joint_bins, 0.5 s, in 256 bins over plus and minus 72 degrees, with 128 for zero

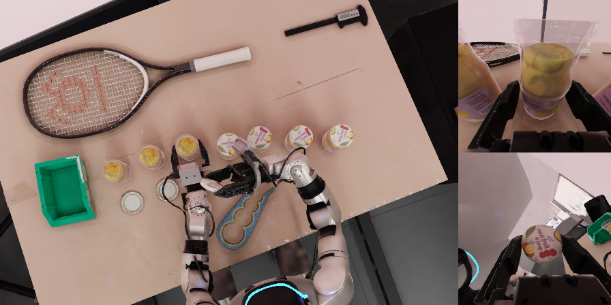R joints -58 -25 10 19 100 59 35, 298 41 289, 1 91 41, 58 33 -74, 59. L joints -35 10 -19 26 -21 1 16, 432 75 56, 99 -10 -12, -10 -99 3, 64. Camera 250 20 1392, 10 -3 -99, -32 -95 0

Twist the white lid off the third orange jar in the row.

129 132 122 128 123 133 127 137 128 128 128 128 128 128 128 249
